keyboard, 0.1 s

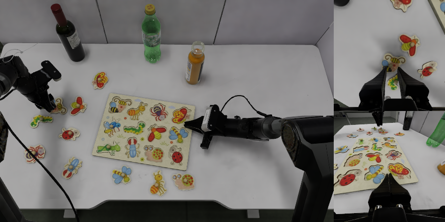R 80 830 350, -85 46 24, 28 0 96, 0. L -375 809 418, 9 99 6, 68 -1 -74, 27. Camera 847, 1 90 43, 100 -1 0

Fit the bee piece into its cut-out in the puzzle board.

-
